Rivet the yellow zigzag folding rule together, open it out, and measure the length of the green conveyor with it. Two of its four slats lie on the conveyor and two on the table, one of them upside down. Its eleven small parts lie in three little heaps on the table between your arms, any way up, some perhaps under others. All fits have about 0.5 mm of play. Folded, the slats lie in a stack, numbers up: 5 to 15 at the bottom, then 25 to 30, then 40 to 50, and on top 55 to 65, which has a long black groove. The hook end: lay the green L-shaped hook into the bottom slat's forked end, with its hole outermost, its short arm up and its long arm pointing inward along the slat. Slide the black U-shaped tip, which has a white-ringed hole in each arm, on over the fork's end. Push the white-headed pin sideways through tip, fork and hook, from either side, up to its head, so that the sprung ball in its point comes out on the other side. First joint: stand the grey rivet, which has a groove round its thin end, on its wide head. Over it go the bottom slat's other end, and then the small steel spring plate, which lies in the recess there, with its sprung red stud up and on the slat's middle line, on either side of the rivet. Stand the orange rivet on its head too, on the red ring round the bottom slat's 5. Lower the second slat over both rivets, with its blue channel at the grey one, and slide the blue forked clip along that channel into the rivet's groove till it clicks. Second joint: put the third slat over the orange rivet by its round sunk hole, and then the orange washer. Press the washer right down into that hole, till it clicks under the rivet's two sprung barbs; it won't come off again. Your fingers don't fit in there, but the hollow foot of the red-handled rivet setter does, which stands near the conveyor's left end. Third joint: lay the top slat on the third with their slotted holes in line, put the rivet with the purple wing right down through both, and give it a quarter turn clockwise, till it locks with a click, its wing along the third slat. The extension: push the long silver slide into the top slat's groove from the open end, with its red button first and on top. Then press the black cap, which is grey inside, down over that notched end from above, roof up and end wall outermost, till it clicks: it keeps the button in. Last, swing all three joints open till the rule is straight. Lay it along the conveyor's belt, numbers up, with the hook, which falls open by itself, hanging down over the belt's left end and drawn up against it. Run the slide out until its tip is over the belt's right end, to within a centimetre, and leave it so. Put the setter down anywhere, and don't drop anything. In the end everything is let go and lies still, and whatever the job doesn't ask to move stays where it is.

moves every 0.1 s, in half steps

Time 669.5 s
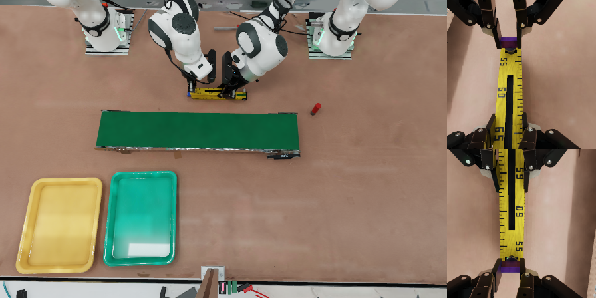C571 R472748398501600500500500400026e403604454 L498756399442581499500501600035e584612442

R500494502 L498516500
R500494502 L498516500
R500494502 L498516500
R500494502 L498516500
R500494502 L498516500
R500494502 L498516500
R500494502 L498516500
R500494502 L498516500
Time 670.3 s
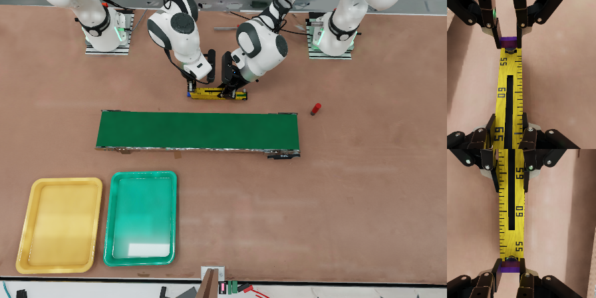C571 R472748398502600500500500400026e403604454 L498756399442581499500501600035e584612442

R502494502 L498516500
R502496502 L498516500
R502496502 L498516500
L498516500
L498516500
L498516500
L498516500
R502502502 L498516500
R502506502 L498516500
R502510502 L498516500
R502514502 L498516500
R502514502 L498516500
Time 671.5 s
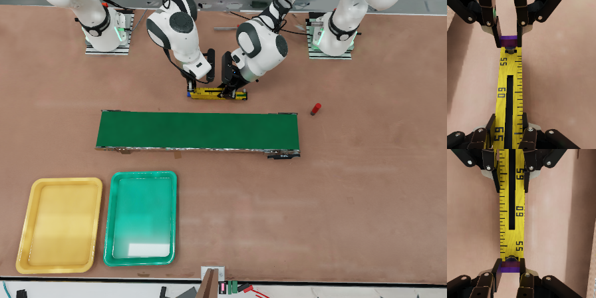C571 R472747398503600499500499400026e402603454 L498756399442581499500501600035e584612442

R502514502 L498516500
R502514502 L498516500
R502514502 L498516500
R502514502 L498516500
R502512502 L498516500
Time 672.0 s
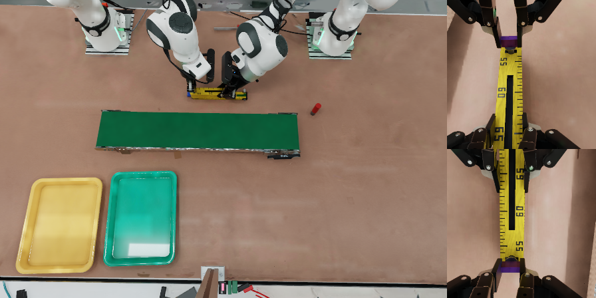C571 R472747399503600500500500400026e402603454 L498756399442581499500501600035e584612442

R502512502 L498516500
R502512502 L498516500
R502516502 L498516500
R502522502 L498516500
R502526502 L498516500
R502530502 L498516500
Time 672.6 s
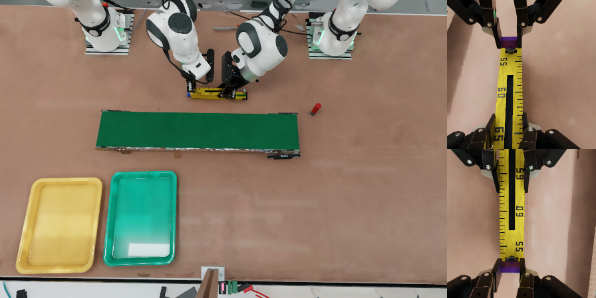C571 R472748399504600500500500400026e402603454 L498756399442581499500501600035e584612442

R504528504 L498516500
R504528504 L498516500
R504528504 L498516500
R504528504 L498516500
R502528504 L498516500
R502528504 L498516500
R502528504 L498516500
R502528504 L498516500
R500528502 L498516500
R496528502 L498516500
R496526502500506504490 L498516500
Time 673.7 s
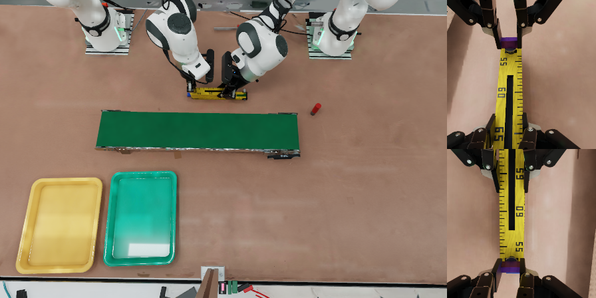C571 R472748399504600500500500400026e402603454 L498756399442581499500501600035e584612442

R496526502500512504490 L498516500
R496526502500514504490 L498516500
R496526502500518504490 L498514500
R496526502500506504490 L498514500
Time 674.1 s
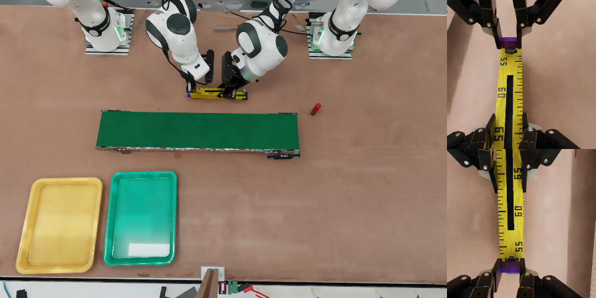C571 R472748399505600500497500400026e402603454 L498756399442581499500501600035e584612442

R496526502498494506490 L498516500
R496526502498484506490 L498514500
R496526502498478506490 L498514500
R496526502498490506490 L498516500
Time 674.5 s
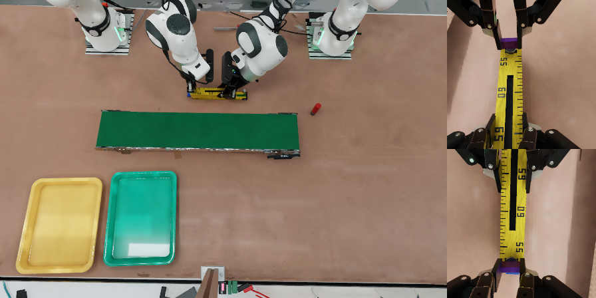C571 R472748398505600500503500400026e402603454 L498756399442581499500502600035e584612442

R496524502498504506490 L498514500
R496524502498506506490 L498514500
R496524502498506506490 L498514500
R496524502498506506490 L498514500
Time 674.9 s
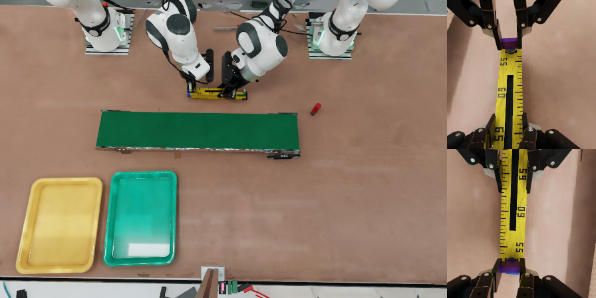C571 R472748398505600500503500400026e402604454 L498756399442581499500502600035e584612442

R496524502498506506490 L498514500
R496524502498506506490 L498514500
R496524502498506506490 L498514500
R496524502498506506490 L498514500
R496524502498506506490 L498514500
R496524502498506506490 L498514500
R496524502498506506490 L498514500
R496522502498506506490 L498510500
R498520502500504508490 L498504500
R498518502500504508490 L500500502
R498516502500504508490
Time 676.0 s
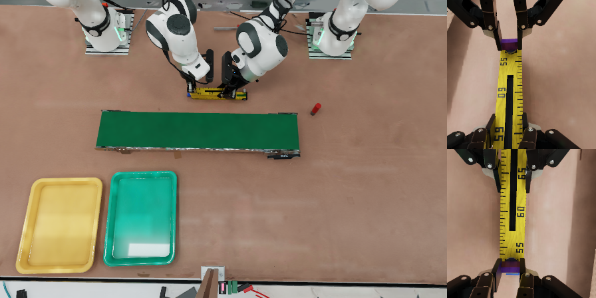C571 R472749399505600500502500400026e402604454 L498756399442581499500502600035e584612442

R498516502500504508490
R498514502500504508490 L500500502502500498514
R498514502500502508490 L500500502502500498508
R498512502500502508490 L500500502502500498508
